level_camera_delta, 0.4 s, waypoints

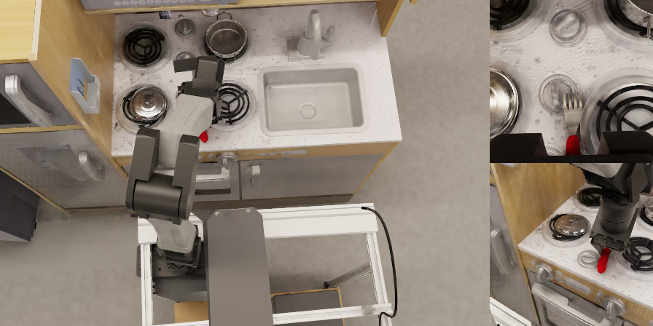R -108 1112 457, -19 88 43, 97 11 21, 14. Camera 1128, 0 95 30, 100 0 0

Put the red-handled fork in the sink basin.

R518463504503503499486
